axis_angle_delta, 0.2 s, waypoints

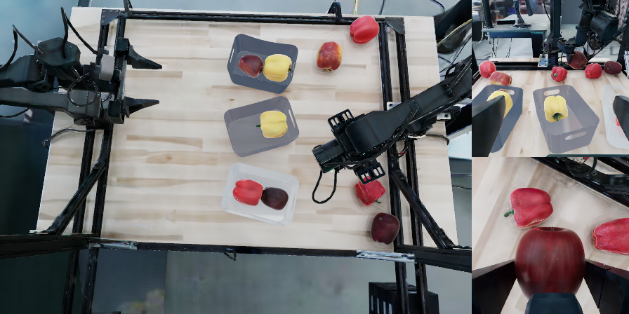R -96 -275 121, 11 -23 -97, -89 -45 0, 69. L 2 221 281, 1 -99 -17, -100 -1 0, 80. Camera -309 25 959, 21 1 -98, 3 -100 0

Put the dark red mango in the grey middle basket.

right position: 0.0 -0.1 0.2; rotation: 0.40 0.92 0.04 0.2; gripper: 2.8
left position: 0.0 0.0 0.0; rotation: -0.03 0.97 -0.25 0.1; gripper: 8.0
